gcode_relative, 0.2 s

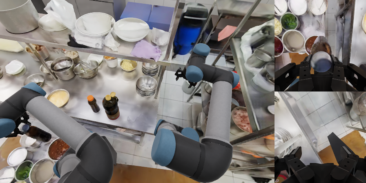R 332 -309 315, 2 0 -100, -66 -75 -1, 85. L 41 605 322, 0 0 -100, 97 -25 0, 38. Camera -192 32 1047, 53 -3 -85, -3 -100 2

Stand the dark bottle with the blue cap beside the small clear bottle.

T2 G91 G1 X5.6 Y0.2 Z-1.0 A0.0 B0.0 C0.0 S0.2
